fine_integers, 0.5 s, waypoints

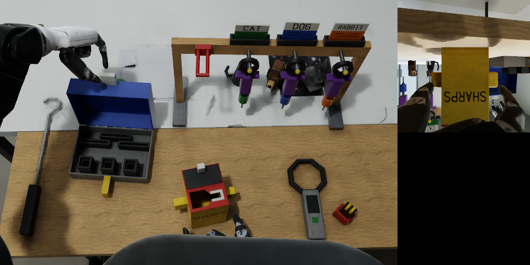R 312 12 57, 90 28 -33, -29 96 0, 87, tips 5 84 162, 3 186 171, 0 109 113, -18 110 112, -34 114 112. L 570 247 180, -22 -46 -86, 96 -25 -11, 30, tips 15 91 167, 16 144 174, 13 100 115, 31 105 113, 47 106 109. Camera 103 25 872, 45 3 -89, 7 -100 0
31168,1237,5745,-2813,18918,2024,8736,517,8376,16207,342,18581,17126,-1,10867,11324,-1803,11038,11198,-3388,11365,11219,56971,24691,18034,22077,17652,-6936,2977,1478,9077,16721,1649,14419,17382,1320,10049,11536,3080,10539,11337,4708,10573,10889

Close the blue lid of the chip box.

31176,1246,5771,-2801,18913,2046,9137,520,8449,16205,343,18569,17130,-1,10867,11324,-1803,11038,11198,-3388,11365,11218,57156,23606,16501,22212,17494,-6870,2630,1479,9030,16726,1651,14477,17392,1320,10049,11536,3080,10539,11336,4706,10574,10885
